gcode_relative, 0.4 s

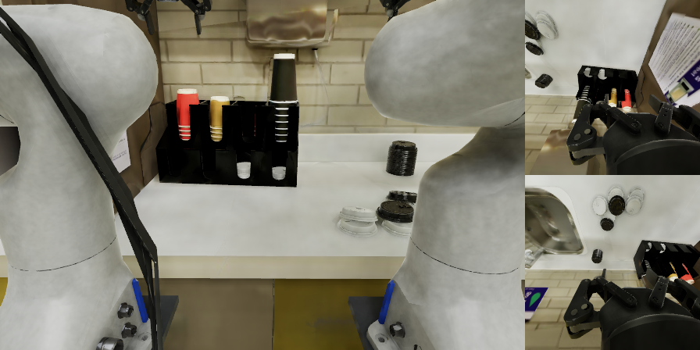R 354 -284 396, 50 2 -87, -2 100 0, 88. L 353 173 391, 50 1 -87, -3 100 0, 88. Camera -324 -5 340, 94 1 -34, 1 -100 0

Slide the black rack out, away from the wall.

T2 G91 G1 X36.0 Y-11.3 Z-32.2 A0.0 B2.8 C-1.0 S80.6
